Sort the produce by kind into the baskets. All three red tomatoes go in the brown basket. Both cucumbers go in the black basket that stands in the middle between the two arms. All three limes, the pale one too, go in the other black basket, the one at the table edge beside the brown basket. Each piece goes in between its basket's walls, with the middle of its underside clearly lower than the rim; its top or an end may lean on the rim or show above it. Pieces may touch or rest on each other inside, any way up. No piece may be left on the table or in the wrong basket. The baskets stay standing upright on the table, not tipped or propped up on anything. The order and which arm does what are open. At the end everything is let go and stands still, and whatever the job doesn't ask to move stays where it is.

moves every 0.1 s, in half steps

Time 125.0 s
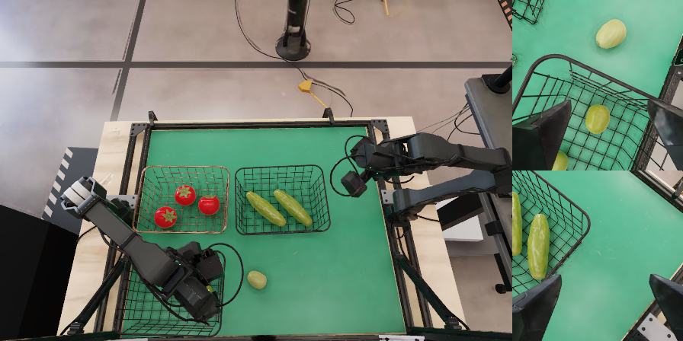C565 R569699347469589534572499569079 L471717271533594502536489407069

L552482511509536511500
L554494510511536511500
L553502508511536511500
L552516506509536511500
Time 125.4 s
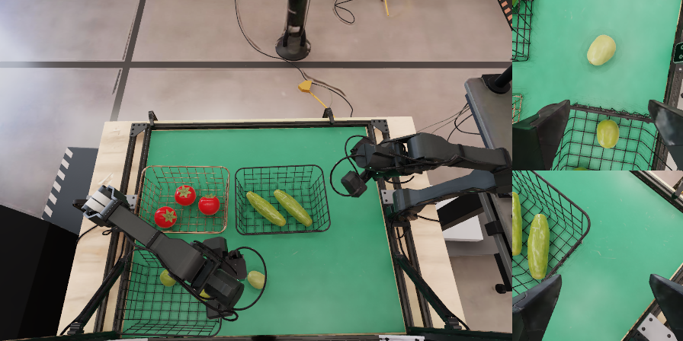C565 R569699347469589534572499569079 L482717273525597500512497401071

L552526506509536511500
L548538506509534511500
L546546507508534510500
L528530504504522505500
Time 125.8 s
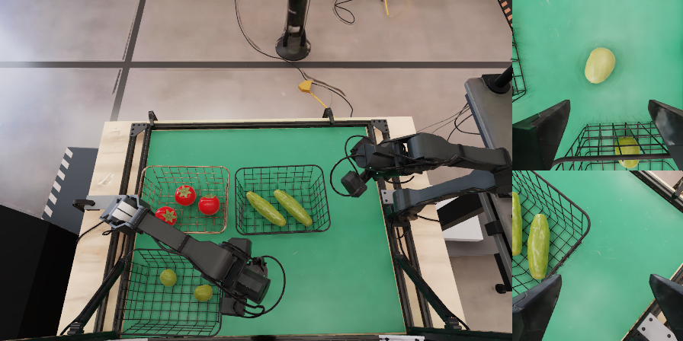C565 R569699347469589534572499569079 L491724274517598500489501401071

L521526504502518506500
L523528503502518506500
L526532505504518505500
L516520502503512503500
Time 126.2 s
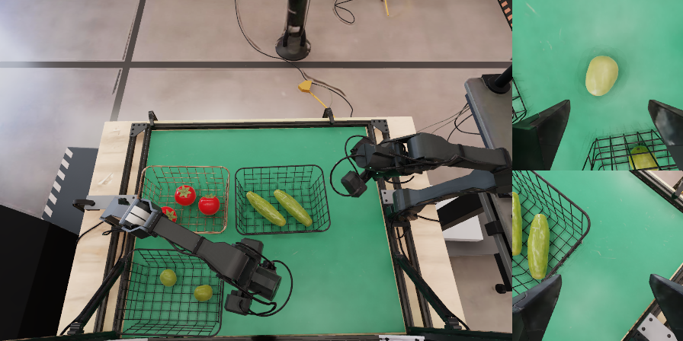C565 R569699347469589534572499569079 L495730275514599499478502403071

L512514502501510502500
L512514502501510502500
L512516502501510502500
L510514502501508502500
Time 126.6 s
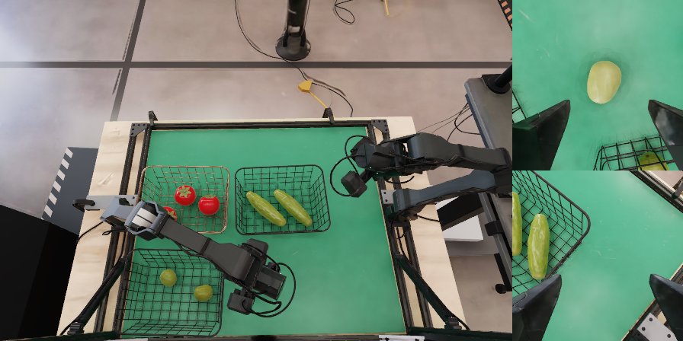C565 R569699347469589534572499569079 L497733275512599499472502404071

L507508501501506502500
L507508501503506501500
L507508501
L507508501500506500500
